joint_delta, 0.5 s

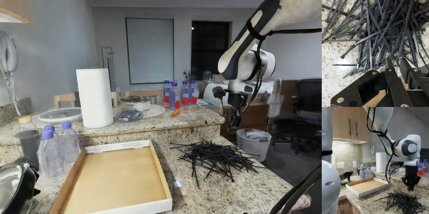R joints -16 -1 -3 -136 7 137 108, 481 -151 131, 5 4 -100, 76 -65 1, 17. Camera 14 425 408, 87 -43 -24, -45 -89 -2

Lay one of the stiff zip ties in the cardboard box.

R500588506564507521586499
